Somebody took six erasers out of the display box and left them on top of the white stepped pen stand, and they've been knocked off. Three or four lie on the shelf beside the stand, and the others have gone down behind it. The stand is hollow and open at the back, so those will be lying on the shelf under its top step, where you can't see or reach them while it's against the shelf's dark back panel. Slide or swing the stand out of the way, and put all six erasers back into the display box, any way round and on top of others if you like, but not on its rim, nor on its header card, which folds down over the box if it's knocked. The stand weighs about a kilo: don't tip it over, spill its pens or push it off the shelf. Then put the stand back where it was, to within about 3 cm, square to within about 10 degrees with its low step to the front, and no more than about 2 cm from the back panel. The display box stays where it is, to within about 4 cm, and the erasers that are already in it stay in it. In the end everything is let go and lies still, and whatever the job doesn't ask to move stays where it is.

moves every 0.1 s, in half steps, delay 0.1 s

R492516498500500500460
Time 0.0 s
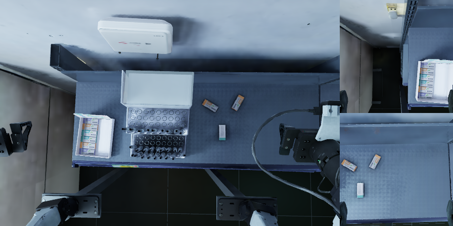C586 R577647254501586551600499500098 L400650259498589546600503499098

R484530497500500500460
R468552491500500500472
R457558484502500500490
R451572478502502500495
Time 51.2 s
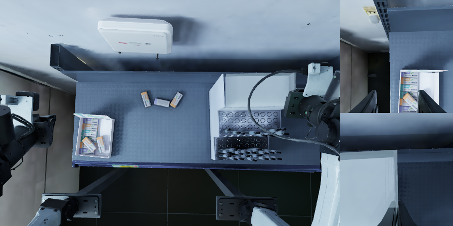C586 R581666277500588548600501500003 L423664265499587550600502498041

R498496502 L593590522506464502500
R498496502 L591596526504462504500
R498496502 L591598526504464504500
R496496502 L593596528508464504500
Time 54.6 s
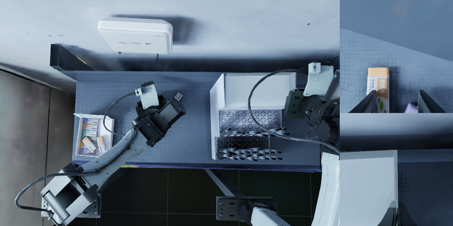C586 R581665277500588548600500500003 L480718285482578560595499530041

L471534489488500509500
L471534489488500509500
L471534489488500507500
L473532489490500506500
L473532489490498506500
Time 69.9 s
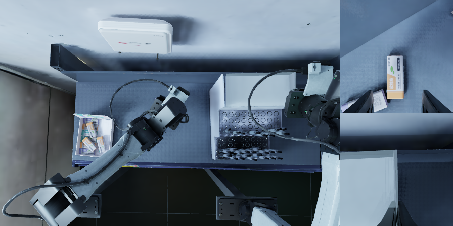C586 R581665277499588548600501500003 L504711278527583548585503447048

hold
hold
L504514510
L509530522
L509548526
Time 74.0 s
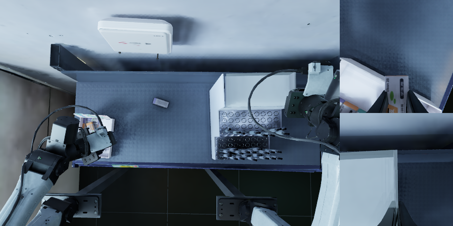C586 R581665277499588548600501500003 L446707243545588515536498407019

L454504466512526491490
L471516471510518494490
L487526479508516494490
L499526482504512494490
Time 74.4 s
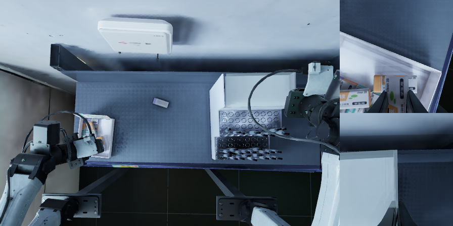C586 R581665277499588548600501500003 L439709240547587514530500404019

L503522488504508494490
L510514490502504494490
L512508491
L510504494500502494514
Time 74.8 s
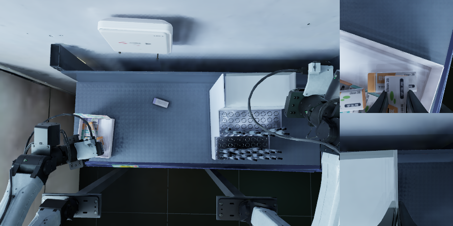C586 R581665277499588548600501500003 L438712239548587514526502404019

L510502492500502494512
L510502492500502494510
L510502492
L510502492
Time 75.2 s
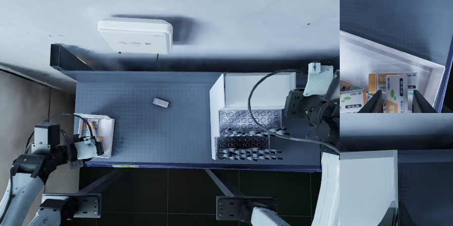C586 R581665277499588548600501500003 L438712239548586515526502404030

L508500492
L506498496
L504498498
hold
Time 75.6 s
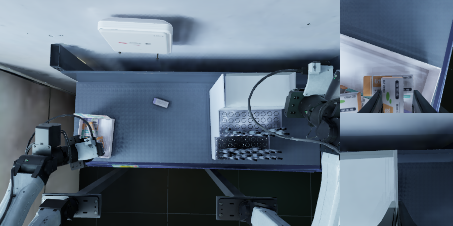C586 R581665277499588548600501500003 L439713238550586514526500403030

hold
hold
hold
hold
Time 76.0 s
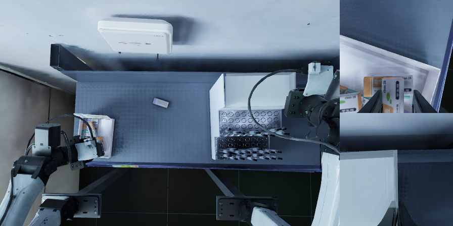C586 R581665277499588548600501500003 L439713238550585514526501403030

hold
L512480501
L526460505
L551456516500486502500
L565458531502470504500
L576470537500452504540
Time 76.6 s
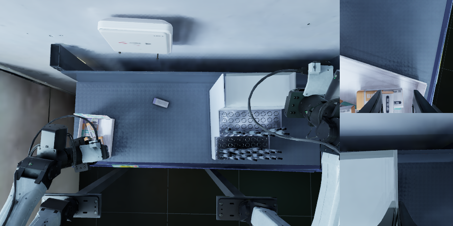C586 R581665277499588548600501500003 L448709237551585514525501403030

L576480539496440504540
L580486551494430504529
L583490562494422506511
L588494586494414506505
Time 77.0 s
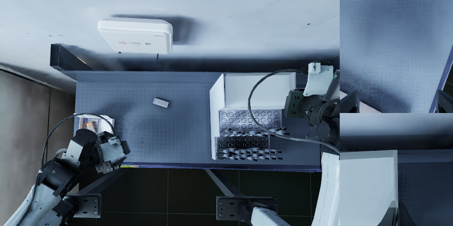C586 R581665277499588548600501500003 L464707241546585524545501411079

L591494604496408506500
L583492620500406506500
L578488627502408506500
L568488625506414504500
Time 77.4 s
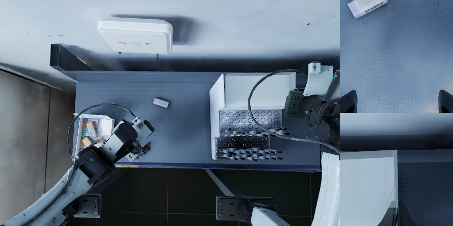C586 R581665277499588548600501500003 L478708253533588533571499430080

L559492616506422504500
L542506596506436504500
L532518583508448504500
L514514555508464504500
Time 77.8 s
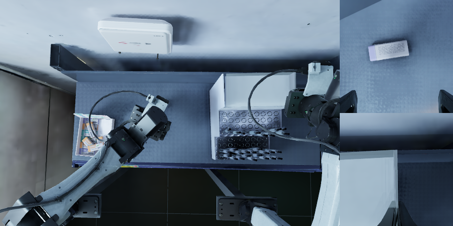C586 R581665277499588548600501500003 L489710270519589542592500460080

L503506534506478506500
L499496522508486506500
L501492522508490504500
L501496520506492506500
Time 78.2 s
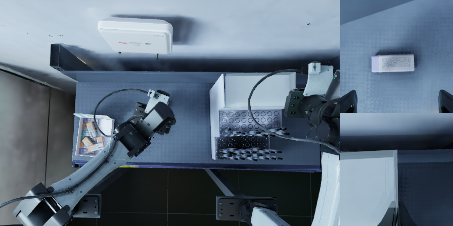C586 R581665277499588548600501500003 L489711272515589543594500466080

L501496520506494506500
L499498514506496506500
L496500508
L498500504
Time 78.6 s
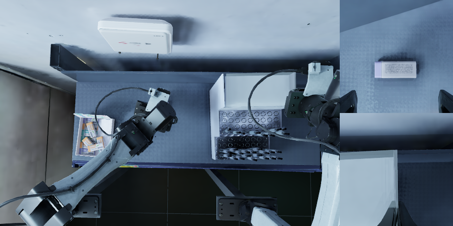C586 R581665277499588548600501500003 L489711274513588546595502469080

hold
hold
hold
hold
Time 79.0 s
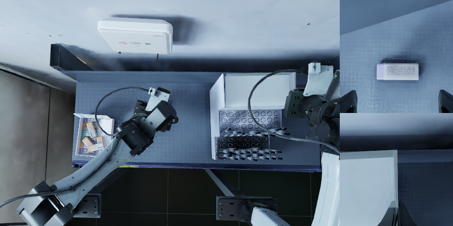C586 R581665277499588548600501500003 L489711275512588547595504469080

L504516510
L507532520498502498500
L509546526
L509550526498504498500
L507540522
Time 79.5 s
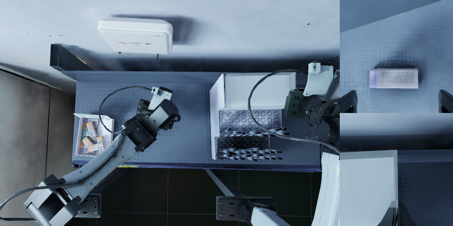C586 R581665277499588548600501500003 L491718277511588546595504469080

L503530520
L501516514
L501506512
L498500510
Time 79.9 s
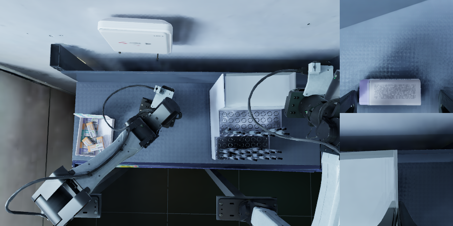C586 R581665277499588548600501500003 L492721278511588546595504468080

L498500510
L498500508
L496500508
L498500506
L498502502
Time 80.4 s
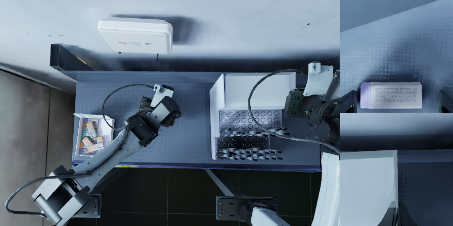C586 R581665277499588548600501500003 L492721279513588546595503468080

hold
hold
hold
hold
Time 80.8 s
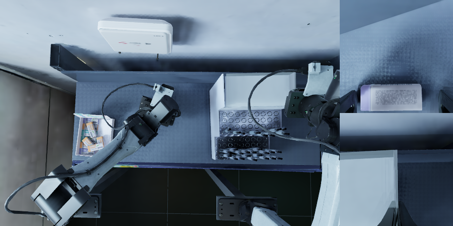C586 R581665277499588548600501500003 L492721279513588546595502468080

L498502500500500502460
L498502498500500502460
L498502500500500502460
L498502500500500502460
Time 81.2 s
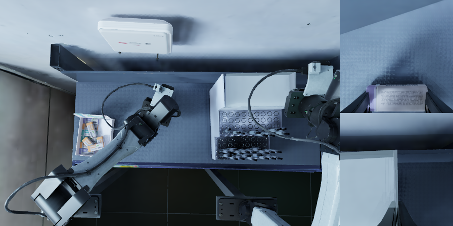C586 R581665277499588548600501500003 L492721279513588546595502467052

L498502500500500502460
L498502500500500500460
L496474490500498500490
L491448478
L468420451502484500490
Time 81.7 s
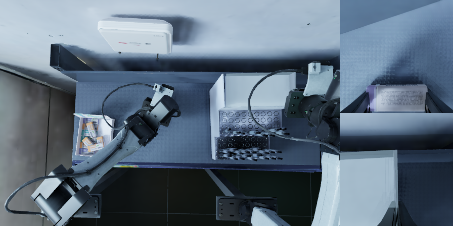C586 R581665277499588548600501500003 L491721278512589544594504467052

L451394432506474496490
R488504501 L424404415510464494490
R476508501 L406434404510460492490
R456510500 L382470405506456496490
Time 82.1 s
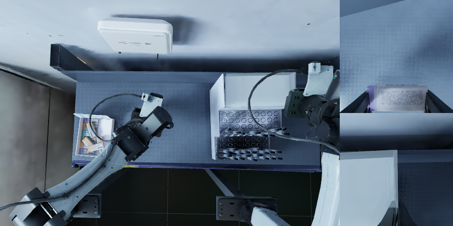C586 R581665277499588548600501500003 L480709266506589546598504480052

R436512501500504500498 L368486410504454498490
R412514498498508502498 L367486432506456498490
R398520495494512506498 L368484450508458496490
R390526493492514510498 L377486469508462496490
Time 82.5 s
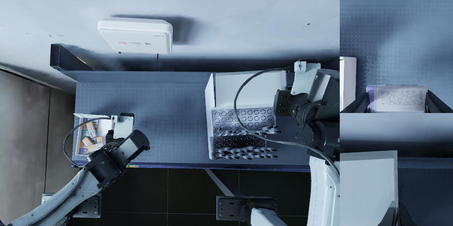C586 R570663279502586552600495503003 L459708253496589546600505499052

R387528491492516510498 L377490479506464498490
R389528491490516510498 L391496485506472500490
R394526493490516508498 L399502484504478500490
R396526497490516508498 L419514484502486502490
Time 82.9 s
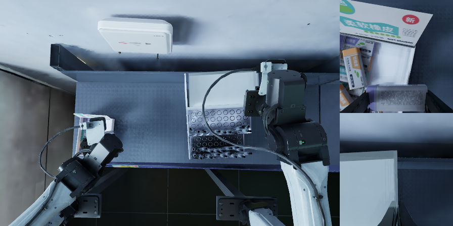C586 R552663279502586552600496502003 L440707251489588546598503517052

R392524503492514506497 L433522485
R390522505492512506498 L461528488
R390522505492512506498 L479530489
R394522505492512504498 L494524490
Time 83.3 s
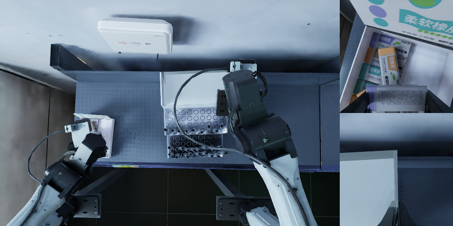C586 R535664280502586551600497501003 L432711250487587547598504521052

R394520507494512504498 L496522490
R406520508494512504498 L498516492
R416518508494512504498 L498512492
R436516505494510502498 L498510490498502500514
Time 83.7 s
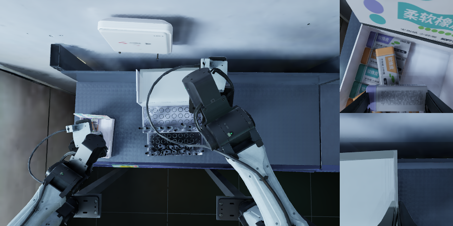C586 R520664281502586551600498500003 L432712250487587547598503520052

R448514502496510502498 L498508492500502500511
R466514500496508502498 L498508492500502500509
R476514497496506502498 L496510490
R484514497496506502497 L495510488
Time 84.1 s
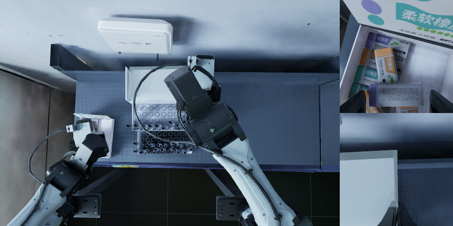C586 R516664282502587550600498499003 L432713250487587547598503520063

R484514499496506500497 L498506492
R484514499496506500498
R484514499496506502497 L502496500
R488516499496506502498 L502496500
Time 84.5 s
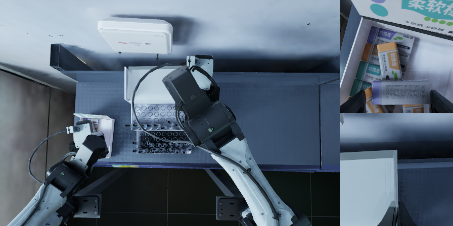C586 R515664282502587550600498498003 L431714249487588547598504519063

R492514498
R494512498
R498510498
R498508498
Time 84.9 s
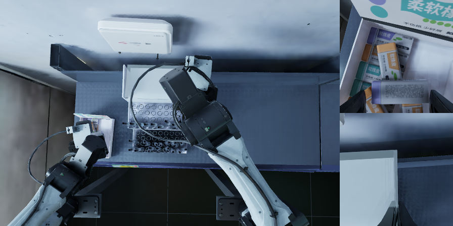C586 R514665282502587549600500495003 L431713249488587547598504519063

R500508498
R500506500
R500506500
R500506500
R500506498
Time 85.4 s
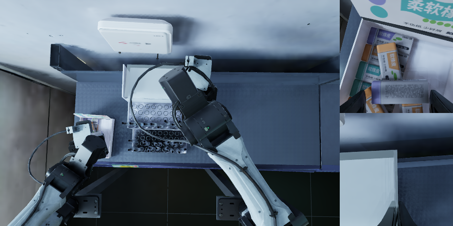C586 R514665282502587549600500495003 L432713249488587547598503519063

R500506498
R500506498
R500506498
R500506498
R500506500
R500506500
R500506500
R500506500
R500506498
R502504500500498498540
R500506500500498498540
R502502498500498498524
R508496500
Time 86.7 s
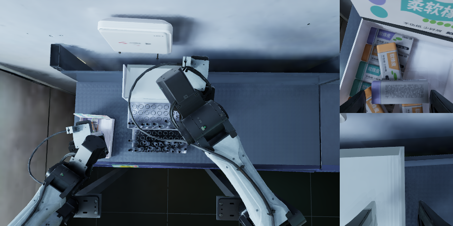C586 R512666281502587549600499496042 L432713249488587547598503519063

R510496502
R510496502
R508468490 L500472500
R507438478 L500446500
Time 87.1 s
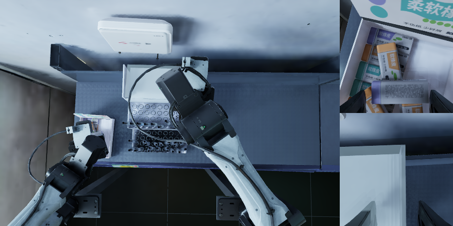C586 R513667281503588548600498497042 L431713249487588547598504519063

R512406463512502503500 L504412494
R510394458522502505500 L510384498508500494500
R532414445524502503500 L509388486510498494500
R553416442530504505500 L509400480510498494500
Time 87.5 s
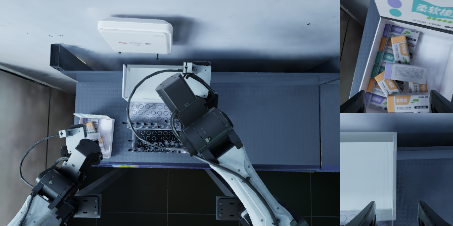C586 R514657274503587549600497499042 L430700244486589544598507518063

R552438456524506503500 L508434490510496494500
R533462477514506499500 L506458506510494494500
R512484495508504498500 L504476510506494498500
R506494500 L504480510506496500500
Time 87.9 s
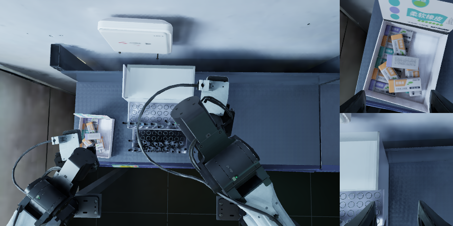C586 R520650269502582557600499497042 L430695241488589545598504518063

R504494500 L504480510506496500500
R504492500 L504480510506496500500
R504492500 L502484508
R504492498 L500492506
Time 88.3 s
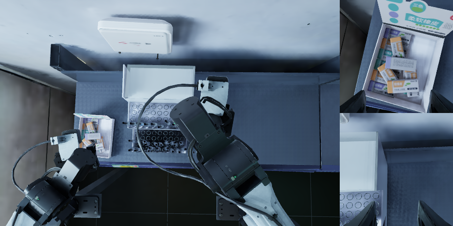C586 R520650269503582557600498497042 L431693242488588547598503519063

R502494498
R502494498
R502494498
R502494498
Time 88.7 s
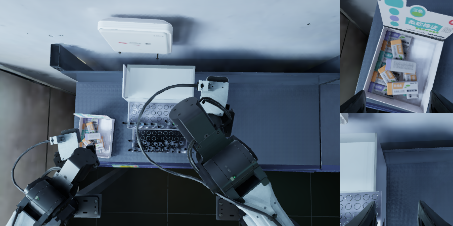C586 R520650269504582558600498497042 L431692243487587547598503520063

R502496498
R500496498
hold
hold
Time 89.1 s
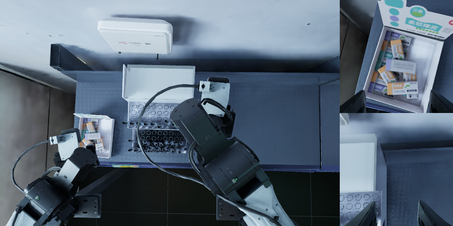C586 R521649269503581558600498496042 L431692243487587547598503520063

hold
hold
hold
hold
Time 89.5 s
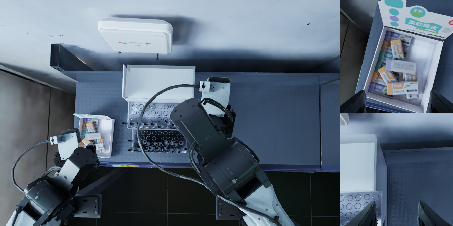C586 R521649269503581558600498496042 L431692243487587547598503520063

hold
hold
hold
hold
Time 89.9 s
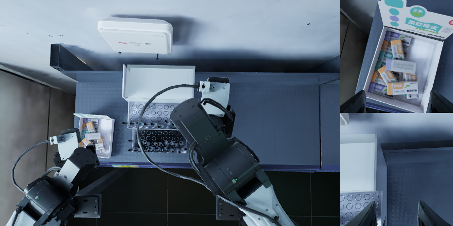C586 R521649268503581558600498496042 L431692243487587547598503520062

hold
hold
hold
